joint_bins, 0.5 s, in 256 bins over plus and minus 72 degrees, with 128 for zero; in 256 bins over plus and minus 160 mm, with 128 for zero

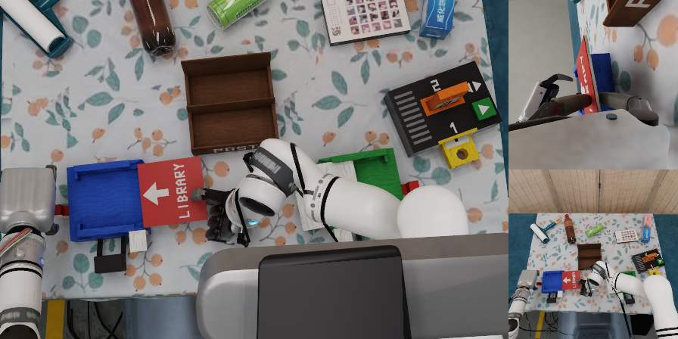R joints 88 -101 39 -59 98 58 -13, 365 83 66, 46 84 -28, -12 -25 -96, 4, tips -9 87 124, -7 118 130, -14 92 79, -32 91 75, -51 96 71. L joints -16 -80 -29 -112 31 59 81, 372 318 70, 0 0 -100, 100 4 0, 68, tips -4 54 136, -3 141 145, 8 87 85, 26 89 81, 44 95 78. Camera 203 -7 1102, 19 -1 -98, -8 -100 0

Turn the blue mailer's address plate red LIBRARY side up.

128 125 131 137 132 131 121 0 128 128 128 128 128 128 128 128 128 128 128 128 128 128 128 128 122 130 135 133 127 126 201 128 128 128 128 128 128 128 128 128 128 128 128 128 128 128
